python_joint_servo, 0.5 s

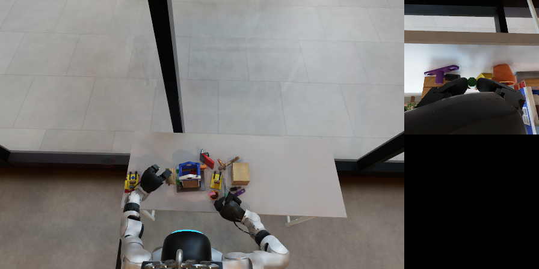R joints -15 -58 62 12 -94 25 -52, 265 -153 35, 76 3 -65, -3 100 2, 12, tips -19 80 126, -19 98 122, -51 43 53. L joints -36 24 -14 60 89 -37 77, 356 101 96, 55 -61 -57, 17 -59 79, 11, tips 19 73 123, 13 85 122, 47 33 51. Camera 31 -30 1110, 45 -1 -89, 0 -100 2
right.servo_j([-0.260, -1.014, 1.088, 0.216, -1.638, 0.436, -0.906])
right.gripper.move(0.012)
right.move_thumb(-0.019, 0.080, 0.126)
right.move_index(-0.019, 0.098, 0.122)
right.move_middle(-0.051, 0.043, 0.053)
left.servo_j([-0.623, 0.415, -0.246, 1.040, 1.558, -0.647, 1.346])
left.gripper.move(0.011)
left.move_thumb(0.019, 0.073, 0.123)
left.move_index(0.013, 0.085, 0.122)
left.move_middle(0.047, 0.033, 0.051)

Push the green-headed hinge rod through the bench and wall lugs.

right.servo_j([-0.258, -1.013, 1.078, 0.206, -1.640, 0.441, -0.905])
right.gripper.move(0.000)
left.gripper.move(0.000)
left.move_index(0.013, 0.086, 0.122)
